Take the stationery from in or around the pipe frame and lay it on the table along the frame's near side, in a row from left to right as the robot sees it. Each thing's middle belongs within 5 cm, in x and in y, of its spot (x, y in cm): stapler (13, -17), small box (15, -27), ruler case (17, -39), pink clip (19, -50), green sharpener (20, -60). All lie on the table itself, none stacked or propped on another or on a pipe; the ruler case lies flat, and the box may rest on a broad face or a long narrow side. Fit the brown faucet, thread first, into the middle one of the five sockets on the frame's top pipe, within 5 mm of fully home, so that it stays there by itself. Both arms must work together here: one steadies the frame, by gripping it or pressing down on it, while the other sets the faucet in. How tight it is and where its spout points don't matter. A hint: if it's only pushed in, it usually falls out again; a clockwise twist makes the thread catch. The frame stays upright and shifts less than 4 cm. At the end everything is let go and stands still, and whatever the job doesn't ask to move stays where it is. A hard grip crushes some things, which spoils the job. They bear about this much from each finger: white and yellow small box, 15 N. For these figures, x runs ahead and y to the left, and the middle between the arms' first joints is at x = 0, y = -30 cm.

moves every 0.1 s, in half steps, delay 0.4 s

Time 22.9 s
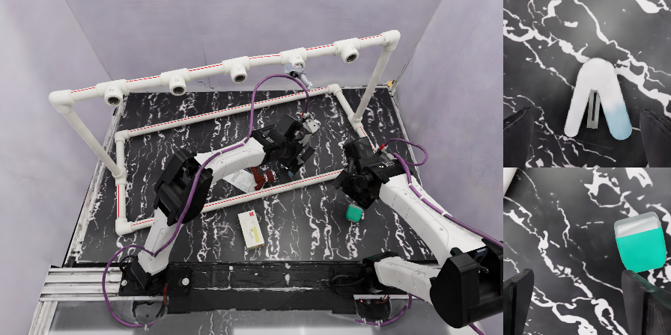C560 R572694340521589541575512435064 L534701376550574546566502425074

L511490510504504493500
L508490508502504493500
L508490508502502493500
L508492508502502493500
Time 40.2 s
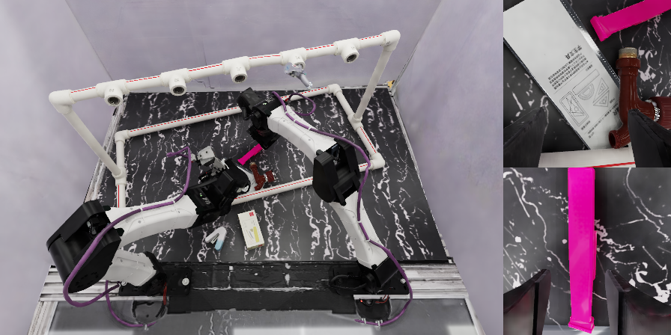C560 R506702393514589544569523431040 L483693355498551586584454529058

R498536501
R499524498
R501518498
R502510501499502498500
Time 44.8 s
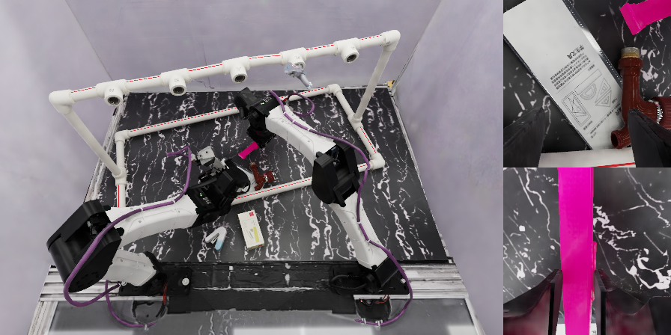C560 R505699392514588545568524431023 L483694355498551586585455529058

R505506497
R505506495
R505506495
R503504495
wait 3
R504462482500488506490
R506426467499478511490
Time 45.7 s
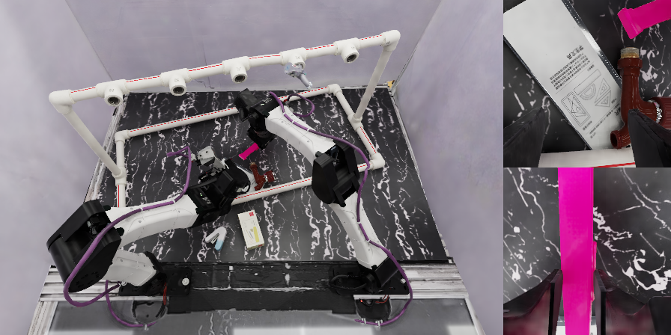C560 R505700392515588544568523431023 L483694355498551586585455529058

R535408439498464509490
R557384427504452507490
R578404405504440501490
R578432396506432498490
R574472389505426495490
R573500385504422491490
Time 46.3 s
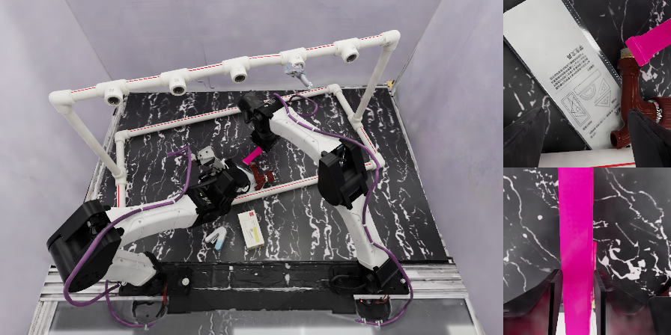C560 R510698385512590541574519436023 L483694355498551586585455529058

R573506387504422491490
R572502390506420492490
R571504394509422494490
R573512394509422494490
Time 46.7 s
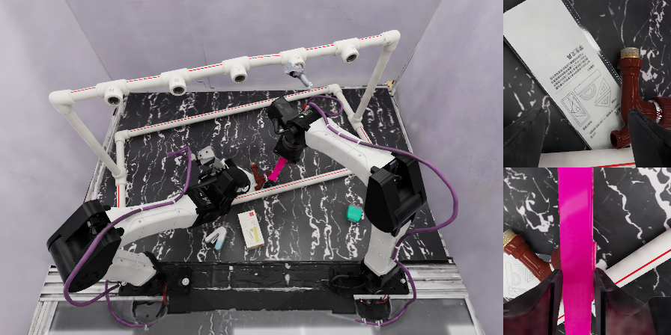C560 R526690366504591542590515458023 L483694355498551586585455529058

R568530399506424492490
R563544404502428493490
R542558433501442496490
R522566457501454498490
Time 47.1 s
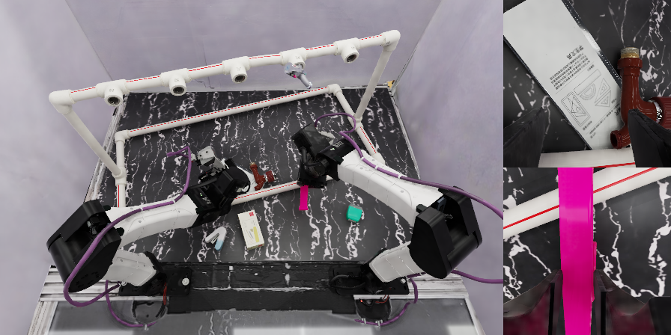C560 R541693346496591541599508491023 L483694355498551586585455529058

R500566484500470500490
R487564499501480502490
R482542509502488506490
R478526512504492507490
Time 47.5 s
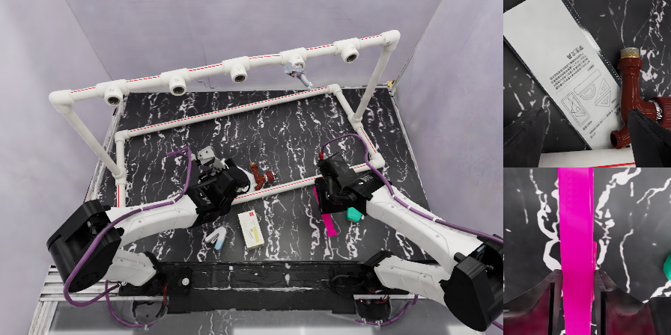C560 R553700330490591539598503520023 L483694355498551586585455529058

R481508513508496506490
R487500514509500502490
R490500509
R493500506
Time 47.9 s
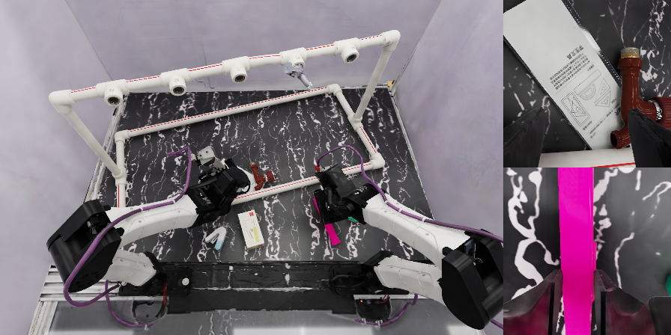C560 R555710327490593536596500527023 L483694355498551586585455529058

R493502504
R493502504
R492502502
R492502502
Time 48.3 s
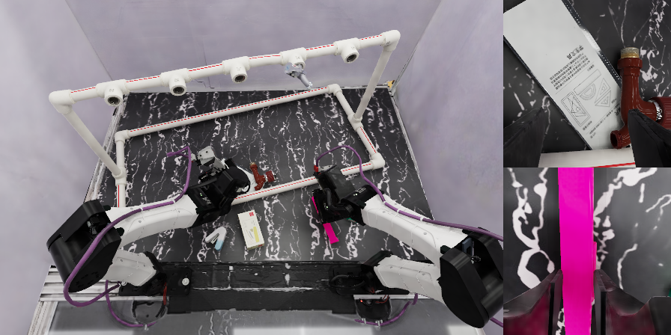C560 R554711329489592539596500528023 L483694355498551586585455529058

R492502502
R492502502
R492502502
R492502502
R494502502
R494500502
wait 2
